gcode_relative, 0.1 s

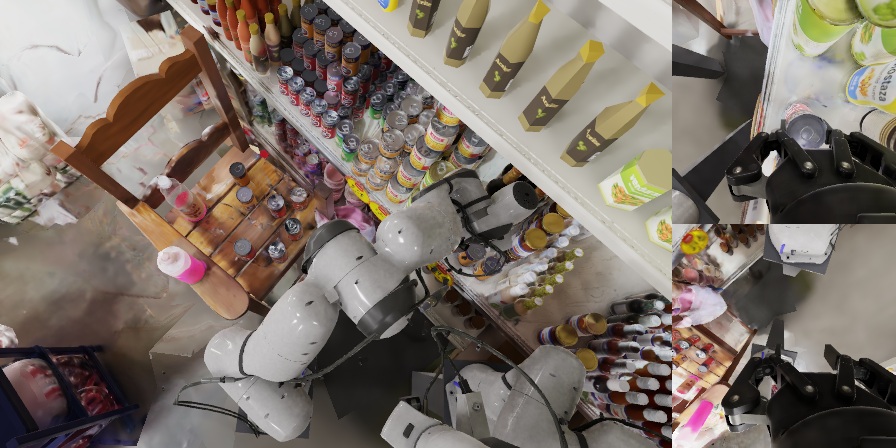R -68 -22 456, -2 9 -100, -98 -21 0, 72. L 424 -215 182, -2 12 -99, 86 -50 -8, 56. Camera 72 133 1335, 30 2 -95, 8 -100 0

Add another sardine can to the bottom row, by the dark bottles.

T1 G91 G1 X0.0 Y0.0 Z0.0 A0.0 B0.0 C0.0 S71.5
T2 G91 G1 X0.4 Y-0.1 Z-0.1 A0.0 B0.0 C0.0 S21.2
